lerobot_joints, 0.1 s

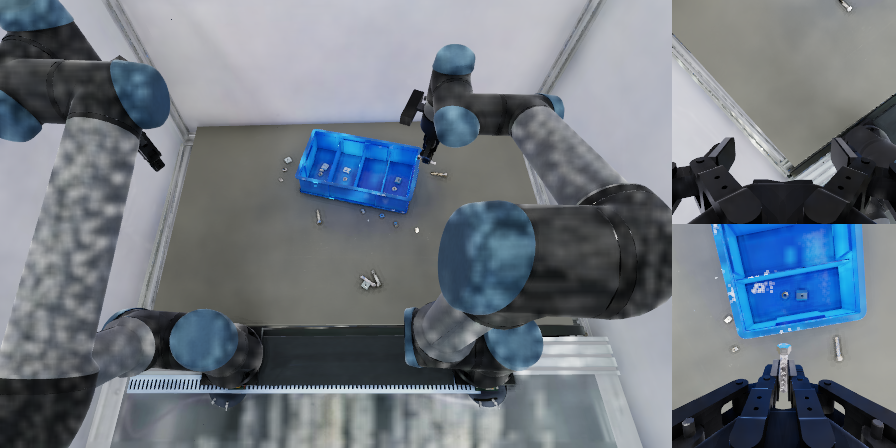R joints -183 -91 114 -113 -90 -68, 465 -198 205, 0 0 -100, 91 -42 0, 7. L joints -185 -115 101 -76 -91 35, 314 409 415, 1 -2 -100, -64 -77 1, 85. Camera -150 12 967, 48 3 -88, 0 -100 -4
{"right_j1.pos": -183.4, "right_j2.pos": -90.5, "right_j3.pos": 113.6, "right_j4.pos": -113.1, "right_j5.pos": -90.2, "right_j6.pos": -68.4, "right_grip.pos": 8, "left_j1.pos": -184.9, "left_j2.pos": -114.7, "left_j3.pos": 100.8, "left_j4.pos": -76.3, "left_j5.pos": -90.9, "left_j6.pos": 35.0, "left_grip.pos": 100}

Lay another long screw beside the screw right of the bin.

{"right_j1.pos": -187.3, "right_j2.pos": -79.6, "right_j3.pos": 116.4, "right_j4.pos": -126.7, "right_j5.pos": -90.1, "right_j6.pos": -72.2, "right_grip.pos": 0, "left_j1.pos": -184.9, "left_j2.pos": -114.7, "left_j3.pos": 100.8, "left_j4.pos": -76.3, "left_j5.pos": -90.9, "left_j6.pos": 35.0, "left_grip.pos": 100}
